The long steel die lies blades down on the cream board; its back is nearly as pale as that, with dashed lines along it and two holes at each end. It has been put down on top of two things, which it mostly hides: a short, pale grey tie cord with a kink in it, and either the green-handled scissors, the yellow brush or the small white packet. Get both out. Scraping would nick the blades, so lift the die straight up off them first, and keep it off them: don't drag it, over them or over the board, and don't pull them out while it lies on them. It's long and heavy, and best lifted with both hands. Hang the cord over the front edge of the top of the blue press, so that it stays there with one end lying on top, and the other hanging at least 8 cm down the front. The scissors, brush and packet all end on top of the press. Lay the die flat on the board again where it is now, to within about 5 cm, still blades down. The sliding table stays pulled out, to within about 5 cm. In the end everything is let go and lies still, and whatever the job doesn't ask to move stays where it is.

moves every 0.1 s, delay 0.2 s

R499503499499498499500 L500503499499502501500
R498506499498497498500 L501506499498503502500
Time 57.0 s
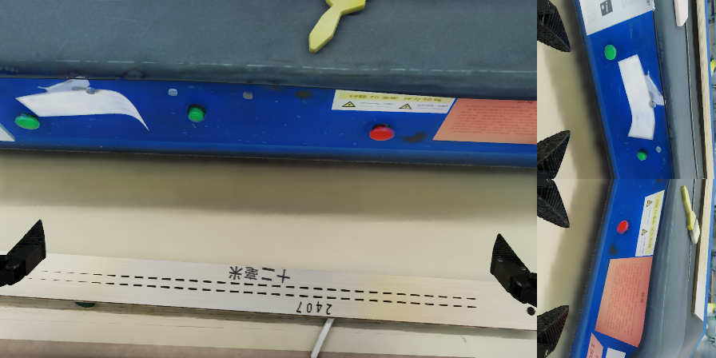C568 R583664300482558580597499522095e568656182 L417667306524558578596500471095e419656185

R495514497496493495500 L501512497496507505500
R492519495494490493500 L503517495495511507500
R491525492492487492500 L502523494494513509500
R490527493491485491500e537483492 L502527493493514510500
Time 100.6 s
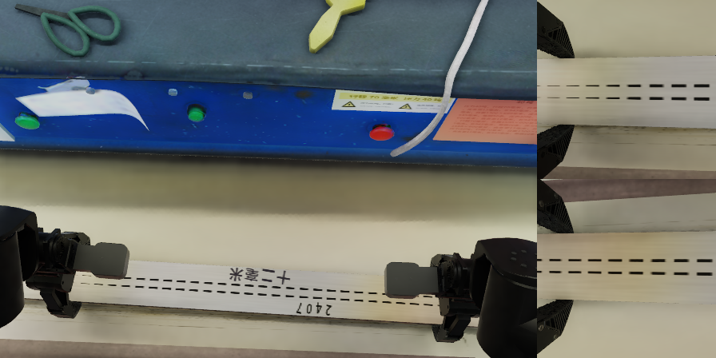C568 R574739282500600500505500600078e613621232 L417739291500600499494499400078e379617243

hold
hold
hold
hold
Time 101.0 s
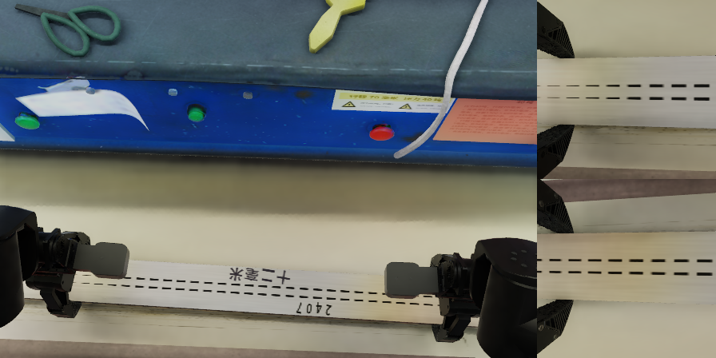C568 R574739282500600500505500600078e613621232 L417739291500600499494499400078e379617243

hold
hold
R500500500500501500517 L500500500501500500518
R500500500500501500517 L500500500501500500518
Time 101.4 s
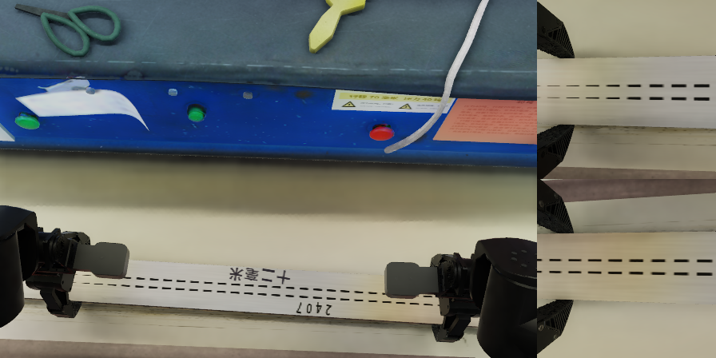C568 R574739282500600500505500600078e613621232 L417739291500600499494499400078e379617243

R500500500500501500515 L500500499500500500515
R501501498500501500508 L503502496499501499508
L503502496
R500501498 L501501496
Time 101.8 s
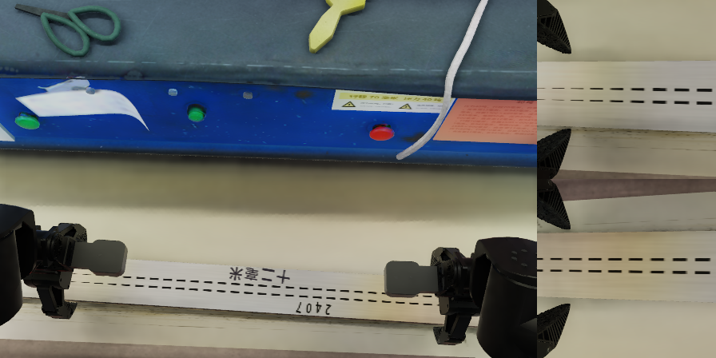C568 R574739283500600501505499600094e613621232 L417739292500600501494501400094e379617243

L501501497
L500501498
R500492499 L500493498
R500484500 L500484499
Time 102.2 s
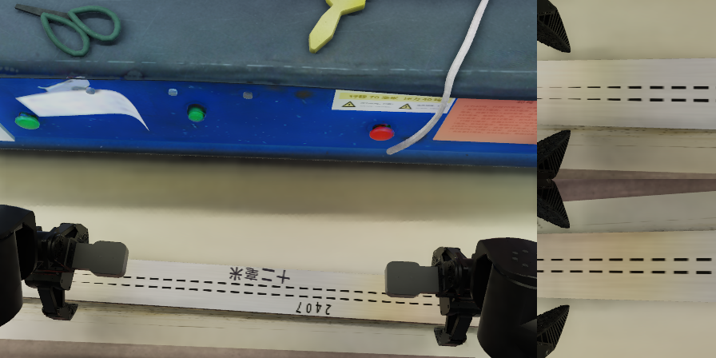C568 R574739282500600500506500600094e614620231 L417739292500600500494500400094e379616243

R500471502 L500470501
R501461503 L500461503
R501457504 L501458505
R501457504 L502458505
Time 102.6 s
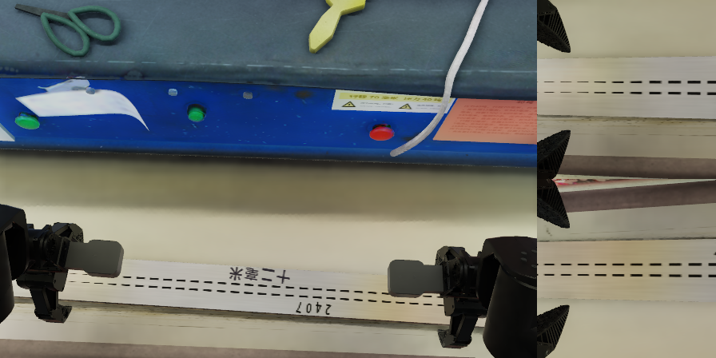C568 R574731281500600499506501600094e616617230 L417731290500600499494499400094e376613241

R501466505 L502466505
R501474505 L501474505
R501486503 L501486503
R501494503 L500494503
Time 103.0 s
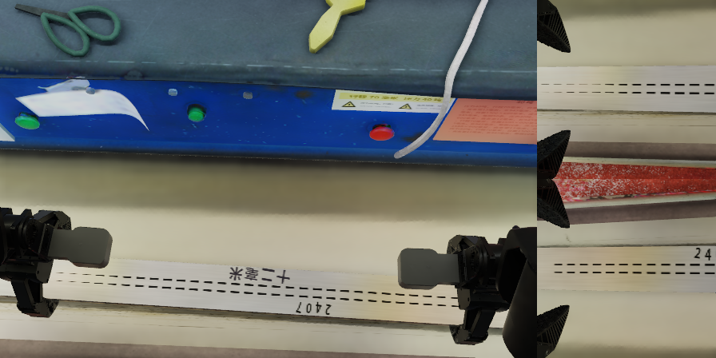C568 R574716281500600500506500600094e619610229 L417717290500600499494499400094e373606238

R501499501 L500498502
L500498502
L500498502
L500498502
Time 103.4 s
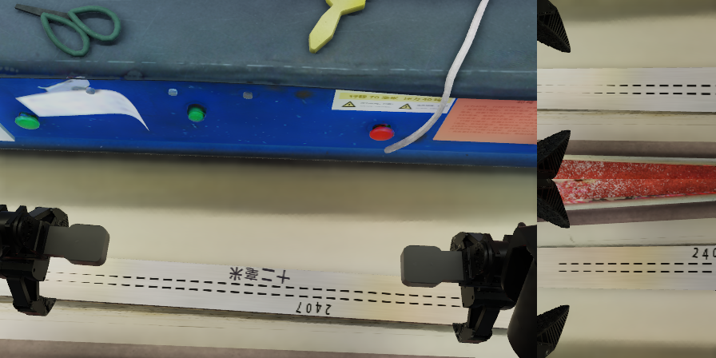C568 R574714282500600500506500600094e620609228 L417715291500600500494500400094e372605238

hold
hold
hold
hold
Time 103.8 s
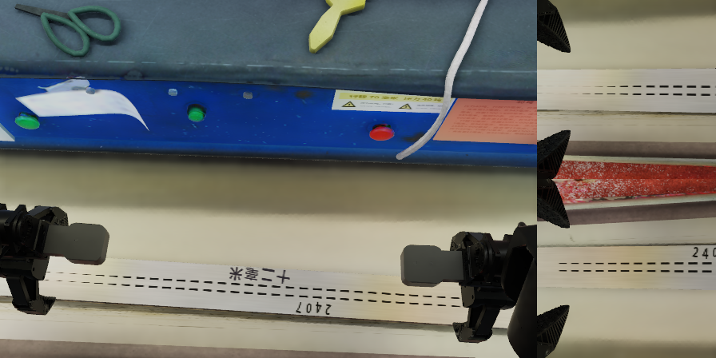C568 R574714282500600500506500600094e620609228 L417714291500600500494500400094e372605238

hold
hold
hold
hold
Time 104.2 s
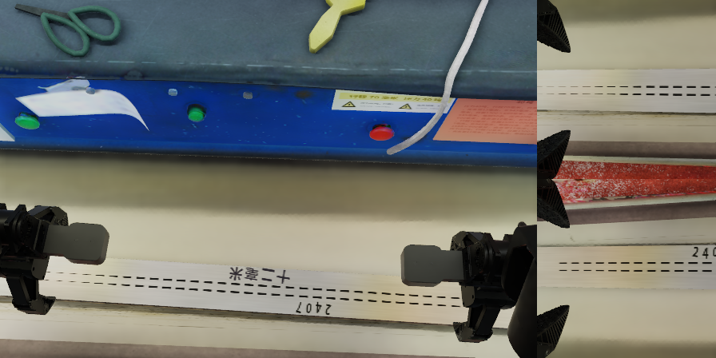C568 R574714282500600501506499600094e620609228 L417714291500600500494500400094e372605238

hold
hold
hold
hold
